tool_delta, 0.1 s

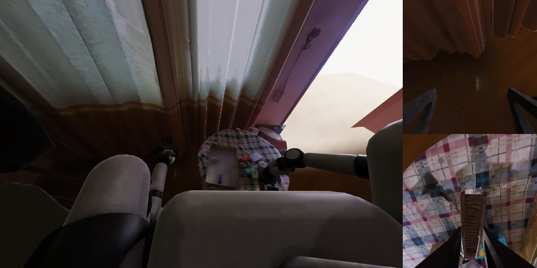R 344 637 253, 0 100 -1, -98 1 20, 26. L -221 644 464, -14 69 71, 97 22 -3, 89. Base. Camera 722, 0 72 70, 100 0 0

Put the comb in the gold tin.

R483520497499499516495 L500500500500500500501 B500500500
